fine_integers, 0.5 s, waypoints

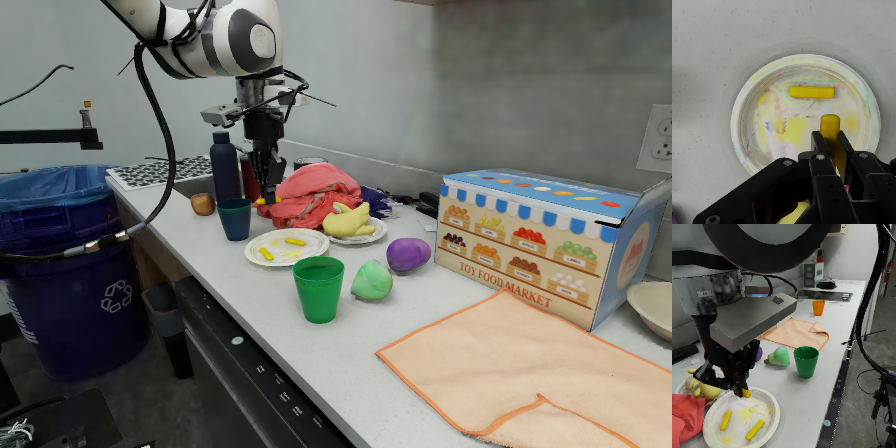R 551 273 127, -4 -2 -100, 19 98 -3, 12. Camera 163 -340 351, 63 68 -37, 73 -69 -2
55076,27250,12742,-2924,-30881,343,1239

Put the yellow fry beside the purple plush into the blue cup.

54405,39247,12118,-2953,-29316,-285,0
